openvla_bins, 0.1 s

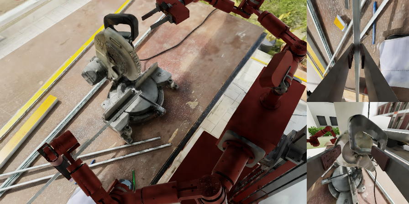R -21 -364 1091, -83 54 -14, -54 -71 46, 67. L -382 283 1026, -19 40 90, 76 64 -12, 12. Camera 1139, 0 -54 -84

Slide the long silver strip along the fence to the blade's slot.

128 128 128 128 128 128 182 127 130 126 127 127 128 0
